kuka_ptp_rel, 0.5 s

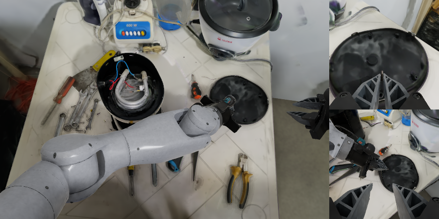R joints -6 -3 -17 -94 57 12 47, 403 -309 248, 36 60 -72, 82 -57 -6, 28. L joints 50 -91 -8 -55 -58 19 21, 474 -191 45, 57 -48 -67, -64 -77 1, 4. Camera 102 -21 909, 37 4 -93, 12 -99 0

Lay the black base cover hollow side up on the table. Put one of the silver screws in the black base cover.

R: PTP_REL {A1 0.78, A2 -0.16, A3 0.58, A4 1.09, A5 -2.74, A6 -2.96, A7 3.58}
R: GRIP(27.6)
L: PTP_REL {A1 -1.00, A2 -4.67, A3 0.49, A4 9.19, A5 0.46, A6 -2.50, A7 -3.80}
L: GRIP(0.0)
